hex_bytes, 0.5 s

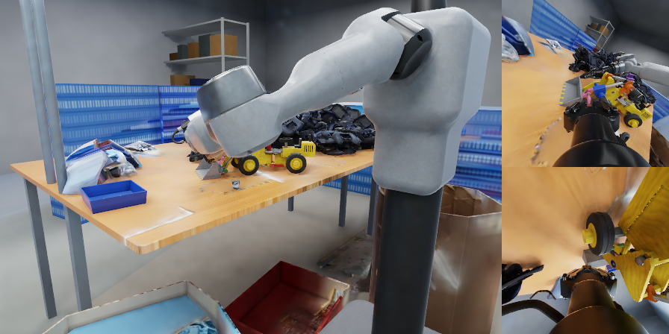R -162 241 1215, -68 57 -45, 39 -24 -89, 0. L -96 218 1070, 6 38 92, 84 -51 16, 11. Camera 295, 0 23 97, 100 0 0

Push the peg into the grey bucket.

8027FD8007FD7FF801FFF7EB8077E18007FD801FFF
